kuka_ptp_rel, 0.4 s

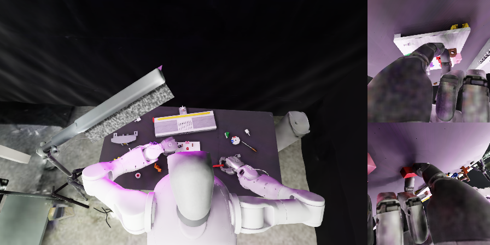R joints 28 -79 13 112 -99 -25 -5, 275 -198 11, 1 51 -86, -100 1 -1, 9, tips -39 -87 194, -40 -103 194, -26 -79 97, -5 -80 91, 14 -85 82. L joints 62 -56 -4 103 -140 -10 1, 374 88 39, 19 -20 -96, 65 -71 27, 0, tips -35 97 185, -37 104 187, -22 83 95, -3 85 90, 15 90 78. Camera 7 29 1301, 40 1 -91, 1 -100 -1

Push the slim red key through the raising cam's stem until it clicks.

R: PTP_REL {A1 4.30, A2 6.11, A3 6.19, A4 4.44, A5 1.88, A6 10.70, A7 -10.73}
R: GRIP(0.0)
